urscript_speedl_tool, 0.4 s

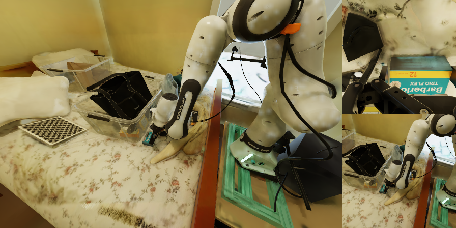R -70 570 444, -25 97 6, -24 0 -97, 88. Camera 596, 5 63 78, 100 -7 0

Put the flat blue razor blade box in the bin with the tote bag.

speedl(in_tool([-0.001, 0.002, 0.001, 0.00, 0.00, 0.00]), a=5)
rq_move(0)
